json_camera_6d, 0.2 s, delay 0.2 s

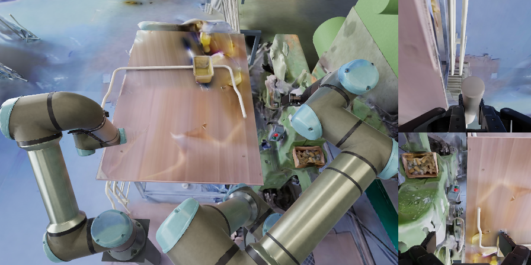R 340 -93 820, -1 9 100, -100 -4 -1, 88. L -533 -111 1306, -3 -23 97, -100 1 -3, 18. Camera 1084, 2 -56 -83
{"right": {"position": [0.340, -0.093, 0.820], "rotation": [-0.035, 0.996, -0.088, -0.999, -0.035, -0.008], "gripper": 0.088}, "left": {"position": [-0.533, -0.111, 1.306], "rotation": [0.001, 0.974, 0.227, -1.000, 0.007, -0.027], "gripper": 0.018}}

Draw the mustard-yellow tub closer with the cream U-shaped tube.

{"right": {"position": [0.340, -0.093, 0.820], "rotation": [-0.035, 0.996, -0.088, -0.999, -0.036, -0.008], "gripper": 0.088}, "left": {"position": [-0.534, -0.088, 1.290], "rotation": [-0.006, 0.975, 0.224, -0.999, 0.002, -0.034], "gripper": 0.000}}
